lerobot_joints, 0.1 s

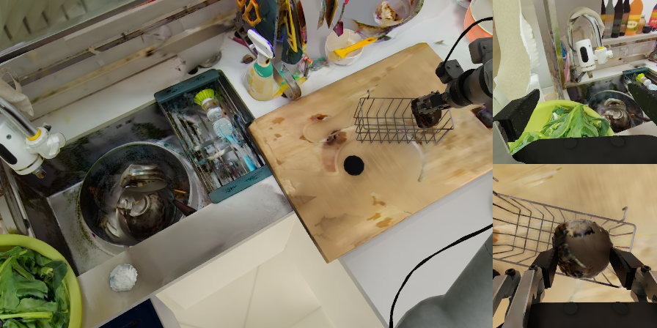R joints -85 -55 -18 89 141 -21 -28, 379 -654 124, 29 -10 -95, -32 -95 0, 60. L joints 123 -36 -107 -140 -88 34 3, 416 322 319, 92 -27 -29, -28 -96 2, 100. Camera 143 -12 971, 36 -21 -91, -51 -86 0
{"right_j1.pos": -85.0, "right_j2.pos": -55.3, "right_j3.pos": -17.8, "right_j4.pos": 89.2, "right_j5.pos": 141.2, "right_j6.pos": -21.5, "right_j7.pos": -28.3, "right_grip.pos": 60, "left_j1.pos": 122.7, "left_j2.pos": -36.3, "left_j3.pos": -107.1, "left_j4.pos": -139.8, "left_j5.pos": -87.7, "left_j6.pos": 33.6, "left_j7.pos": 2.7, "left_grip.pos": 100}

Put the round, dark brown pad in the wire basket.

{"right_j1.pos": -89.0, "right_j2.pos": -53.0, "right_j3.pos": -16.0, "right_j4.pos": 88.7, "right_j5.pos": 142.5, "right_j6.pos": -18.7, "right_j7.pos": -26.5, "right_grip.pos": 19, "left_j1.pos": 122.7, "left_j2.pos": -36.3, "left_j3.pos": -107.1, "left_j4.pos": -139.8, "left_j5.pos": -87.7, "left_j6.pos": 33.6, "left_j7.pos": 2.7, "left_grip.pos": 100}
